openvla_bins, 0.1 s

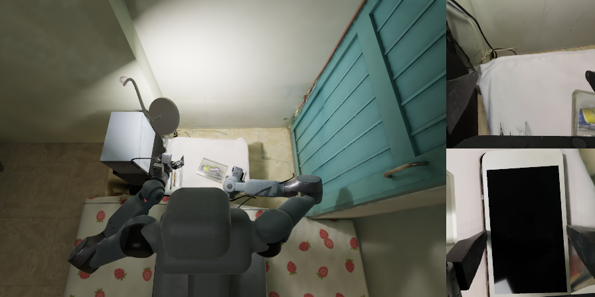R 78 194 1427, 12 5 99, 94 32 -12, 77. L -262 29 1259, 14 -53 84, 99 15 -7, 99. Camera 1416, 1 -37 -93

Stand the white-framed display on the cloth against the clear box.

127 126 122 129 128 128 178 137 129 128 125 132 132 228
